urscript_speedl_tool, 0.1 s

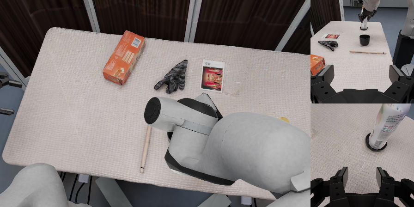R 210 913 348, 67 73 13, 38 -18 -91, 45. L -429 814 410, 94 34 -6, -6 -1 -100, 85. Camera 1059, 0 90 43, 100 0 0

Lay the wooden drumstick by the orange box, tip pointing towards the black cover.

speedl(in_tool([-0.106, -0.067, -0.069, 0.32, -0.33, -0.51]), a=5) # right
rq_move(120) # right
speedl(in_tool([0.000, 0.000, 0.000, 0.00, 0.00, 0.00]), a=5) # left
rq_move(0) # left
